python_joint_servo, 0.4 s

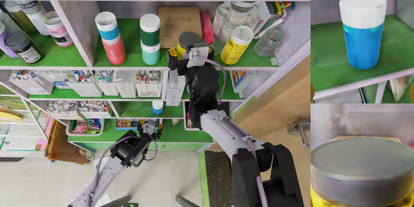R joints 12 110 66 46 4 -1, 557 -129 578, 99 15 5, 15 -99 1, 93. L joints -33 191 89 85 -17 -5, 454 1 73, 92 -26 -28, -27 -96 0, 88. Camera 134 -22 1044, 42 0 -91, 1 -100 0
right.servo_j([0.214, 1.918, 1.155, 0.804, 0.066, -0.016])
right.gripper.move(0.093)
left.servo_j([-0.579, 3.333, 1.557, 1.477, -0.294, -0.094])
left.gripper.move(0.088)

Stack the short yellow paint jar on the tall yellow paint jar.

right.servo_j([0.215, 1.907, 1.153, 0.804, 0.067, -0.010])
right.gripper.move(0.052)
